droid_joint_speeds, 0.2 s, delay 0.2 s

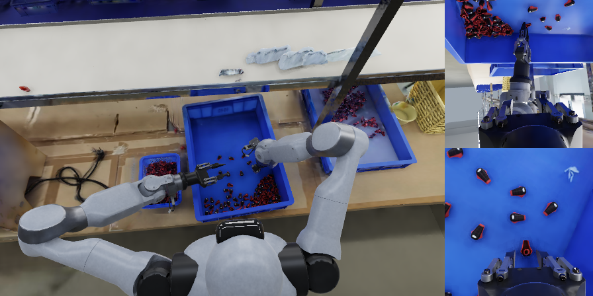R joints -123 -72 53 100 139 -26 12, 479 -175 19, 17 -2 -99, 52 -85 10, 36. L joints 129 25 -67 -121 104 20 -16, 397 0 248, 29 -93 -24, 95 30 0, 41. Camera -35 32 1252, 47 -3 -88, -9 -100 -2

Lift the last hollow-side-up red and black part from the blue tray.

[0.02, -0.05, -0.06, 0.00, 0.03, 0.03, -0.06, 0.77, 0.00, 0.00, 0.00, 0.00, 0.00, 0.00, 0.00, 0.53]
